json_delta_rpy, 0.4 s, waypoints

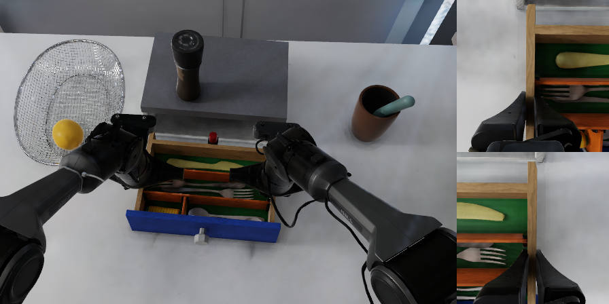R 381 -90 52, 19 -2 -98, -6 -100 1, 9. L 394 155 48, 25 -2 -97, -6 -100 1, 9. Camera 5 7 861, 49 -1 -87, 2 -100 3

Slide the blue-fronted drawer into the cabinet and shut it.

{"right": {"position": {"x": 9.3, "y": 0.7, "z": 8.5}, "rotation": {"roll": 0.4, "pitch": -1.0, "yaw": -0.3}, "grip": 0.00}, "left": {"position": {"x": 9.5, "y": -1.2, "z": 13.6}, "rotation": {"roll": -0.1, "pitch": -1.5, "yaw": -0.5}, "grip": 0.00}}
